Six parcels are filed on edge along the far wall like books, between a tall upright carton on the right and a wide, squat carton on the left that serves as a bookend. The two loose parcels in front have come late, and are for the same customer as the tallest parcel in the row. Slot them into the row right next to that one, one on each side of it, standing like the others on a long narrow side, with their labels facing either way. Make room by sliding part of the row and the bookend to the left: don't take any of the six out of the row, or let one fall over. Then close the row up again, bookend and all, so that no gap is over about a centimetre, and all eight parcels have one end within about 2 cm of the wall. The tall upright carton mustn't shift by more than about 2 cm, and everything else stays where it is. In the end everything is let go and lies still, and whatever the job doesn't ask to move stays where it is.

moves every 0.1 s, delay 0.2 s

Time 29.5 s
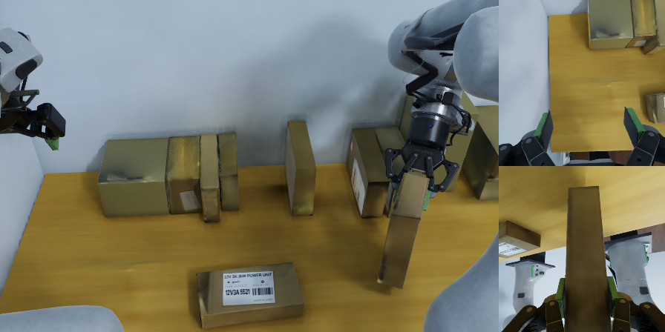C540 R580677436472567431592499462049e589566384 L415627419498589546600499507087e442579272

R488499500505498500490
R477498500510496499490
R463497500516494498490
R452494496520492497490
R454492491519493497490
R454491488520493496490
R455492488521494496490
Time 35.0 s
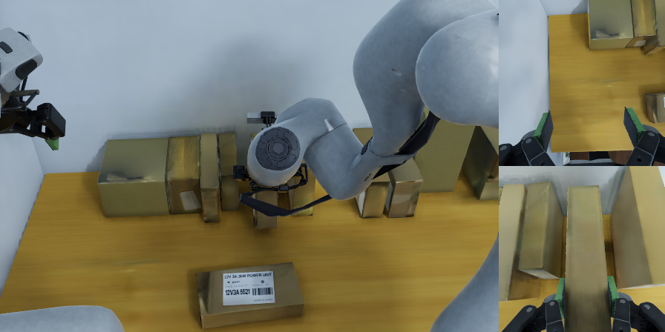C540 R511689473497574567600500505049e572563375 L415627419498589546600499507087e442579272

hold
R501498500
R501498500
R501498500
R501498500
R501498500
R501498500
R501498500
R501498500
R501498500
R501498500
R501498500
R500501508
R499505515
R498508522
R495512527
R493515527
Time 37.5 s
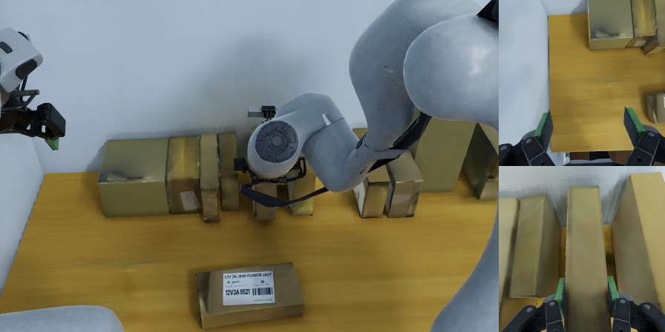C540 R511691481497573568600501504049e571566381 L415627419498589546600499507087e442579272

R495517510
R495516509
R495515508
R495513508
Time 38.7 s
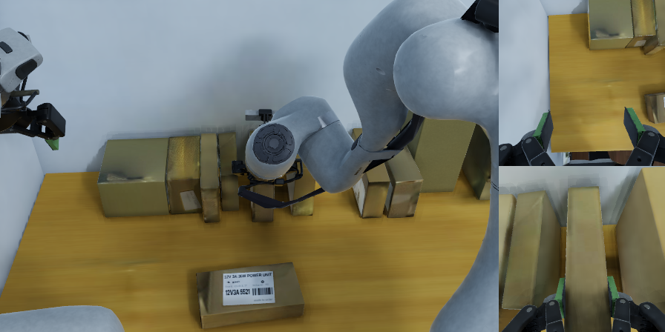C540 R510695485497574567600500505049e570570386 L415627419498589546600499507087e442579272

R501502497
R501502497
R501502497499500499514
R501502497499500499511
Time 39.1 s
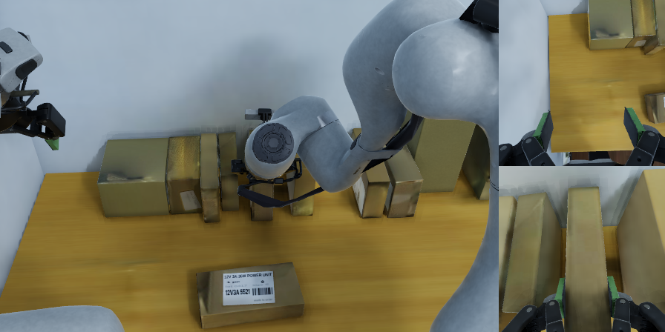C540 R510695485496574567600501505049e570570386 L415627419498589546600499507087e442579272

R501502497499500499511
R501502497499500500506
R501501497
R500499497
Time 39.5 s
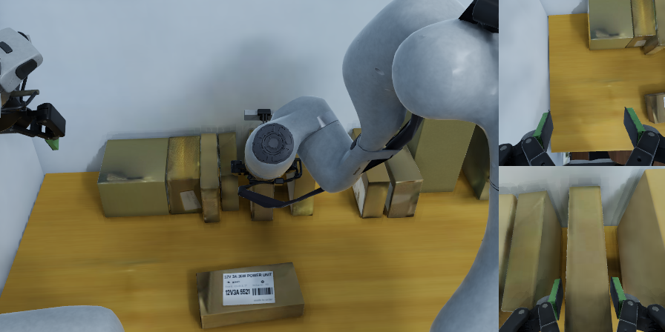C540 R510696485497574567600500506060e570570386 L415627419498589546600499507087e442579272

R500499498
R500499498
R500499498
R501499498
R501499498
R501488495496501500500
R501478493493501500500
R502464489490499499500 L505507500498500499495
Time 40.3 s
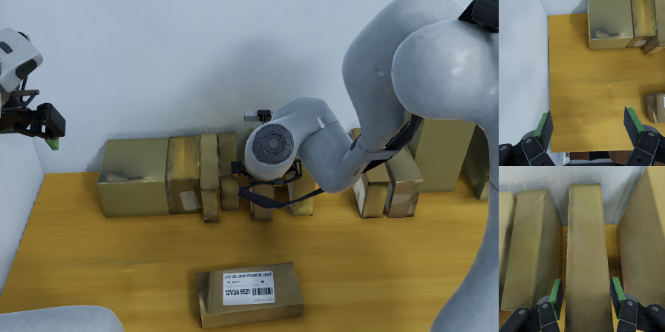C540 R510696485496575566600500505060e570570386 L415627419498589546600499507087e442579272

R505452486489498499500 L510513499496501497495
R507451483489498499500 L513518499494501496500
R509458477488497499493 L522528499491501494489
R511468472487497499493 L530536499489502491490
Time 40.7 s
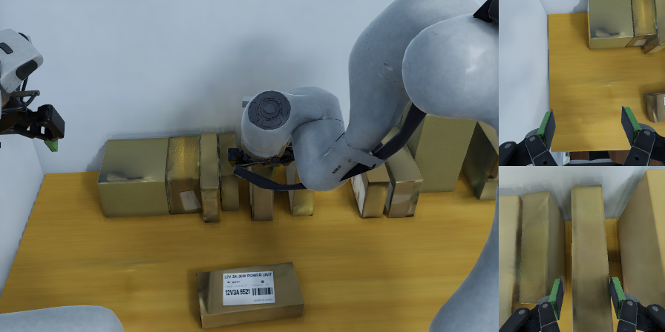C540 R508689483496583556600502504060e572567382 L415628419498589545600499507082e442579273

R514477469486497498493 L535540499488502490490
R515485469486497498492 L537543499487501489489
R514489469486496499492 L538543498486501489489
R514491469486496499493 L538543498485501489489
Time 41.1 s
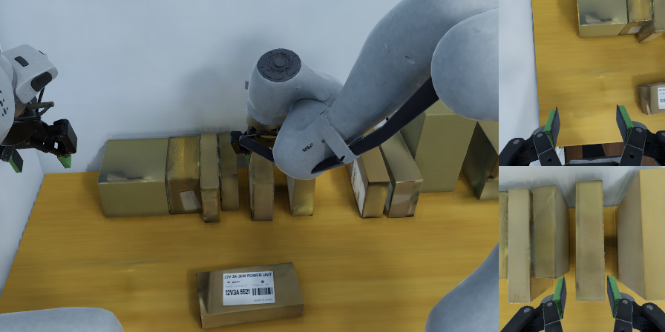C540 R510679477493590543600504507053e576562373 L421637419505593537600493504072e439575277

R512493477490497499500 L529532499489500491500
R511493476490497499492 L529532499489500491488
R511494474488497499492 L530533499489500490489
R512493470486496500492 L533536499488500489490
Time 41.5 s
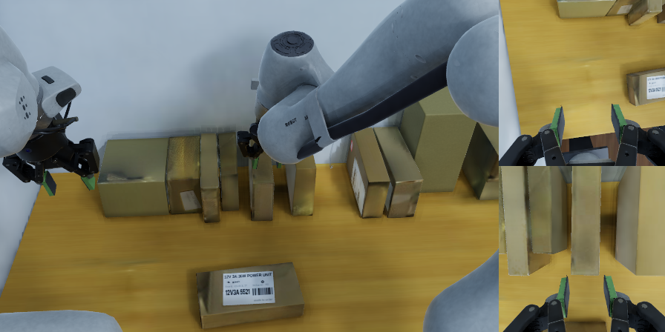C540 R512677470491595529599507509045e577559368 L430649418513596525599486503060e435568285

R510492477490497499500 L527529500490500491500
R512494476490496500491 L527531501490500491489
R513498471489496501491 L529533502489500491489
R515501466486495502492 L533536503488500490489
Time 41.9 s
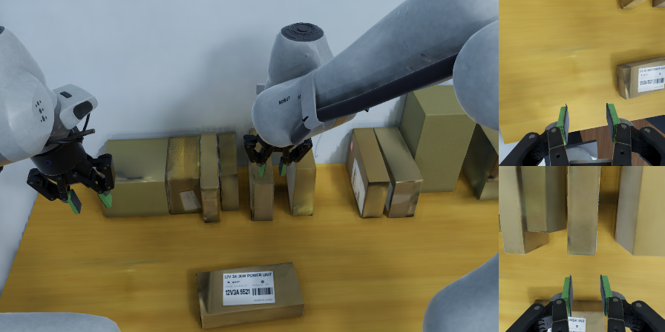C540 R515677463489598516599510511036e577558365 L437658417520597514598479504049e433563293

R514500473490496500500 L526529504491501492500
R516505471492495501491 L526530505490501491488
R517511467492495502491 L527531505490501491489
R520517461492494504492 L531535505488502489490
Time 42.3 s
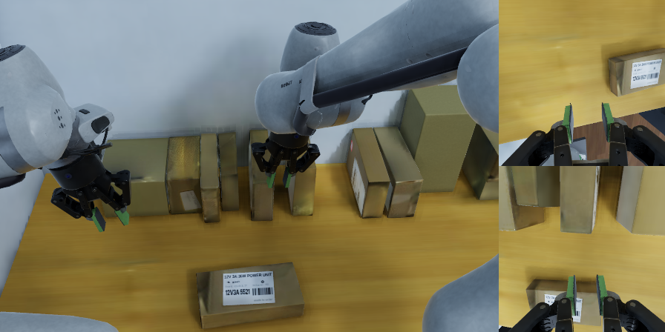C540 R518679456485599503598514514027e578557363 L444668416527596504596472507038e430558304

R519512469494495502500 L524528505491502492500
R520513470495495502492 L524530506490502492489
R520514470495495503492 L526532506490502491489
R521518466495495504493 L530536505489502490489
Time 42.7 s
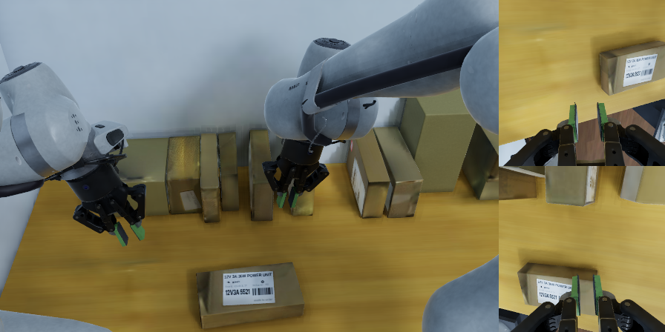C540 R522685446481598494597520517019e578557361 L452677416535593494594466509027e429555317

R519513474497496503500 L523530505491502492500
R519513475497496503493 L522531505491502493489
R517512477498496503493 L522528505492502493489
R516512478498496503493 L523526504492502492490
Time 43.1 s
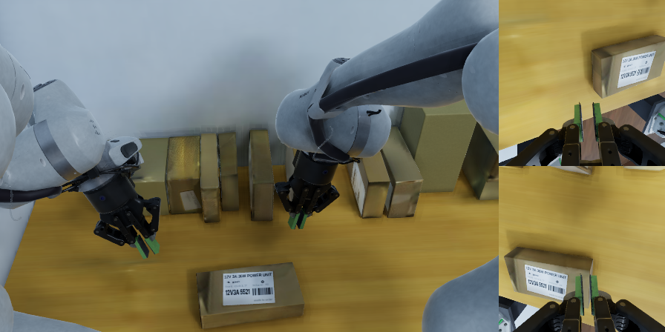C540 R526691439477597488595525519011e579556360 L458685416541590485591460511016e431553331

R515511480498496502500 L521524503492502493500
R513508484499497502500 L518520503493501493500
R510505487499497501500 L515516503494501494495
R508503490499498501490 L513512502495501495495
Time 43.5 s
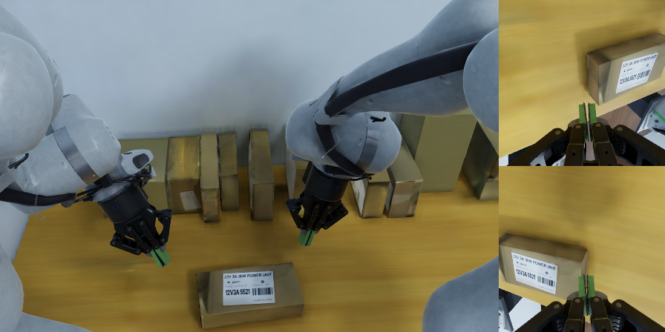C540 R530697432474595483593529522004e579556360 L463693416545586477589456513005e434554344

R507502492 L512509502496501495495
R506502493500498501497 L512507501497501495500
R506502493500498502500 L512507501497500495500
R506502494 L512507500497500495500
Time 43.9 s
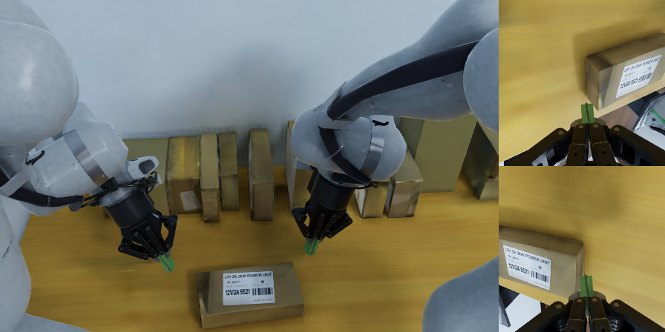C540 R532699428473594481592531523000e579556360 L466698417547584473588455514000e436556352

R506502495500498501500 L512507500497500495500
R505500497 L510505500498501496500
R503499498 L509503501499501497500
R502498500 L508501501499500497500
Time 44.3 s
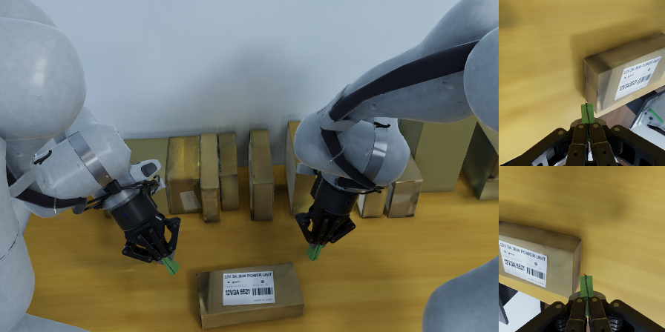C540 R534701426472594479592533524000e580556360 L468700417549582470587453515000e437557356

R502498500 L508499500499500497500
R502497500 L507499500499500497500
R502497500 L507499500499500497500
R501497500 L506500500
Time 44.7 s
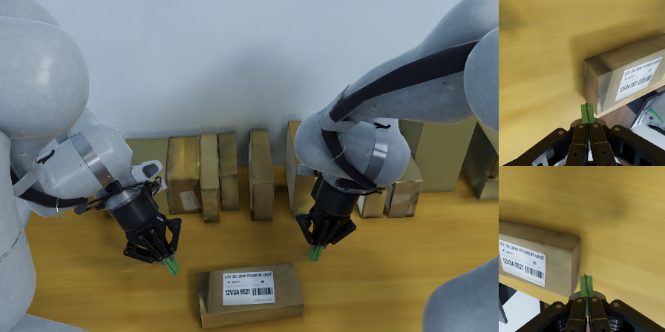C540 R534701426472594479591533524000e580556360 L468700417550581470587453515000e438558358

R501497500 L503501500
R500497500
R500497499
R500498499
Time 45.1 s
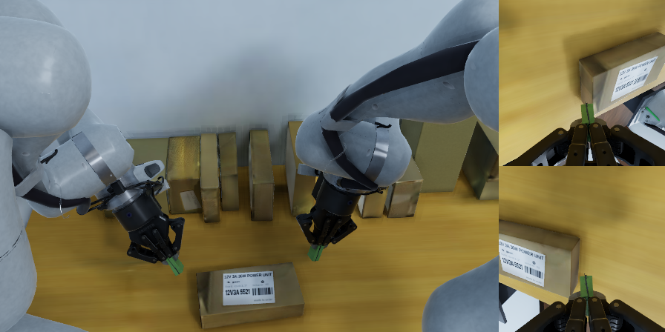C540 R534701426472594479591533525000e580556360 L470700417551580469586451516000e438558358

R500498498
R500499498
R499500498
R499500498
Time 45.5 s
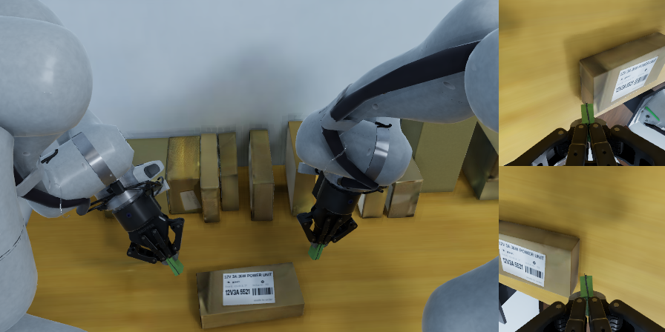C540 R535701426472594480591533525000e580556360 L470701417552580469586451516000e438558359

hold
hold
hold
hold
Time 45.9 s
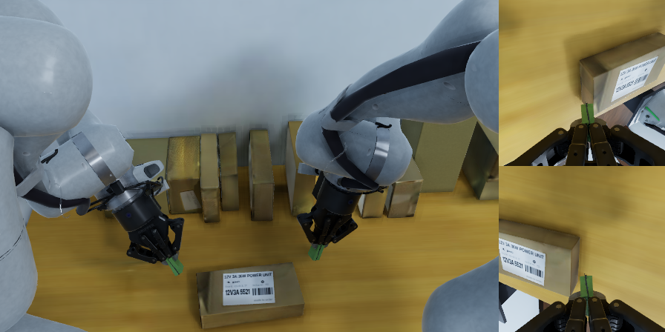C540 R535701426472594480591533525000e579556360 L470701417552580469586451516000e438558359

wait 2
R498509503 L502508500501499500500
R495518505499499500500 L504517501501498500500
R494525505 L505525501
R493532505 L503531500
R494529506 L502526500
R494529506 L502524501
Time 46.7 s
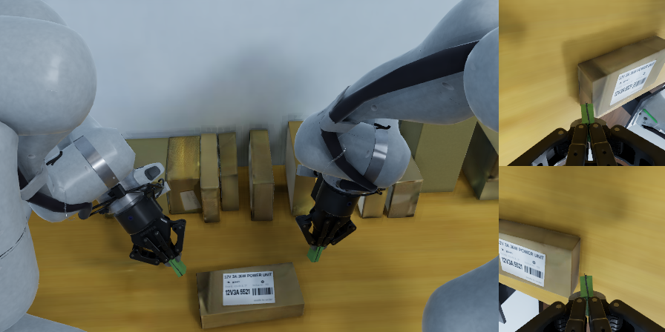C540 R534701426472594479591533525000e579556360 L471702417553579470584449517000e439558360

R495526507 L502521503
R494524508 L503519504
R495521508 L502516504
R494519508 L503515503
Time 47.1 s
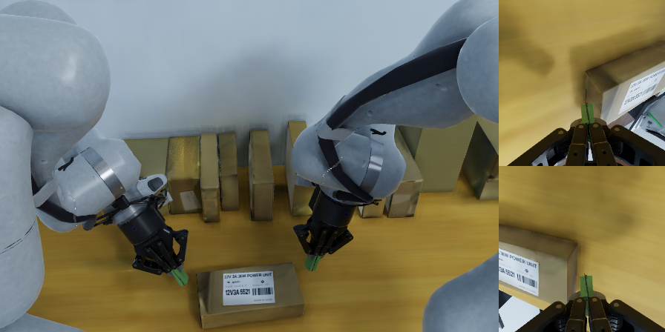C540 R533708425472594479591533524000e580558367 L472709417553579470585450517000e441561366

R494518508 L503514503
R493519508 L504515503
R493519508 L504515503
R493518508 L503514503
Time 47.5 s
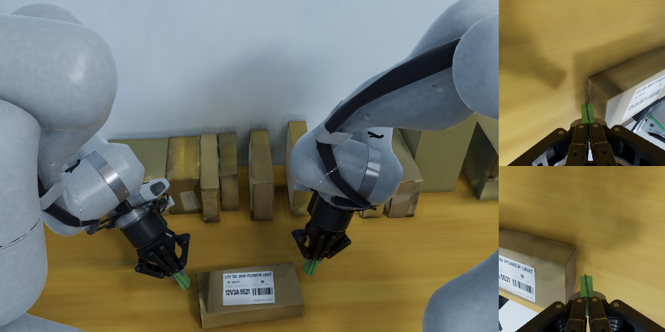C540 R532711425472594479591533524000e580560370 L472712417553579470585450517000e442562368

R494516508 L502511503
R495513509 L501509503
R496511509 L501507502
R496510509 L500506502
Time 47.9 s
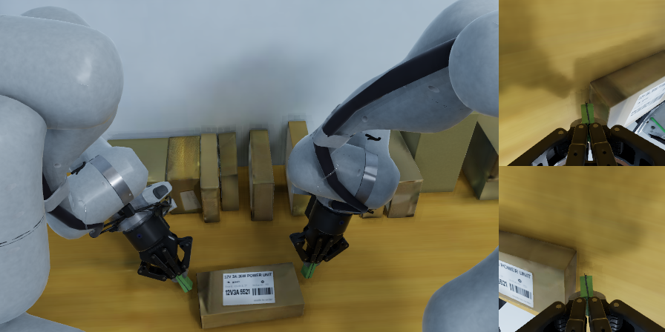C540 R532713424472593479591533524000e580560372 L473714417553579470585450517000e443563370

R497510508 L500506502
R496510506 L500505501
R497508504 L500503500
R498505502
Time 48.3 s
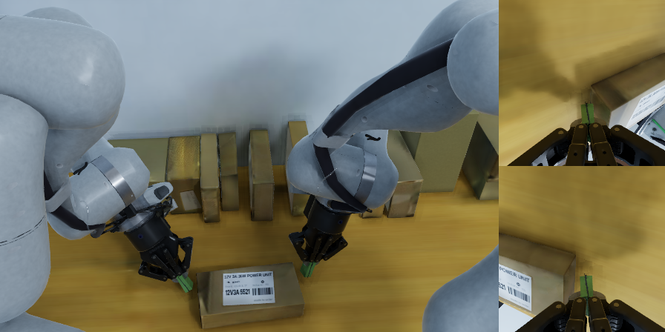C540 R531714426472594479591533526000e580561374 L473715418552580470585450517000e443564371

hold
hold
R501497499
R502497499
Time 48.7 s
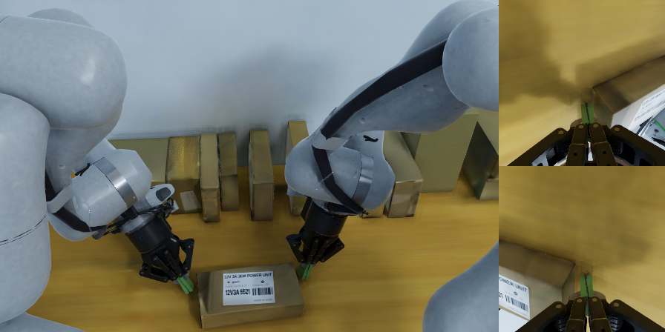C540 R530716427472593478591533525000e581563378 L474716418552580470586451517000e444564371

R502497499
R502497499
R502497499
R502497499
R502497499
R502497498
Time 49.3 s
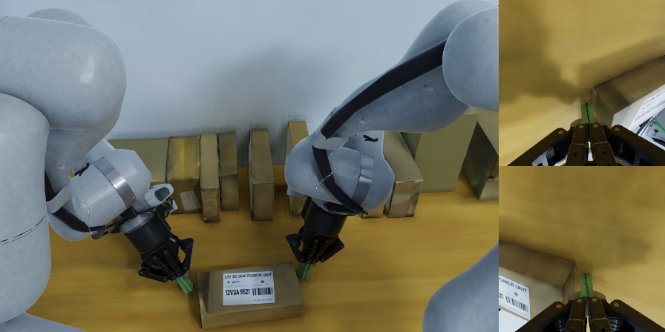C540 R530716427472593478591533525000e581563378 L473716418552580471585451517000e443564371

R502497498
R502498497
R502499497
R501500497
